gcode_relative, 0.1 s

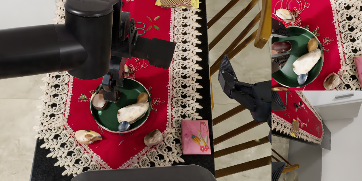R 479 -217 204, 95 15 -25, 15 -99 -2, 103. L 489 56 34, 1 0 -100, -97 24 -1, 37. Camera 0 -5 879, 50 1 -87, 0 -100 -1

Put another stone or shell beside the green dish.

T2 G91 G1 X0.3 Y-0.3 Z-2.8 A0.0 B0.0 C0.0 S31.2
